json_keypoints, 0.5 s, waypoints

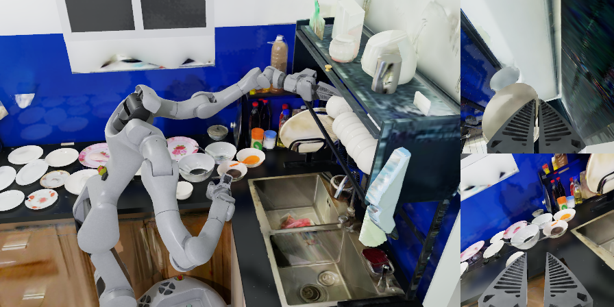R 301 80 228, 22 88 -43, 84 -40 -38, 35. L 772 -95 675, 55 -84 1, -25 -15 96, 5. Camera -217 -1385 1468, 31 77 -56, 93 -37 0
{"right": {"points": [273.7, -24.8, 279.8, 277.5, 91.2, 238.7, 323.6, 69.3, 218.0]}, "left": {"points": [706.9, 5.8, 674.2, 769.3, -96.6, 687.6, 775.6, -92.8, 663.2]}}

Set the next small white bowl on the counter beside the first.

{"right": {"points": [273.9, -24.8, 279.7, 277.2, 91.4, 238.6, 324.2, 69.0, 217.5]}, "left": {"points": [547.3, 98.9, 653.9, 615.2, -0.6, 653.7, 621.9, 6.1, 636.1]}}
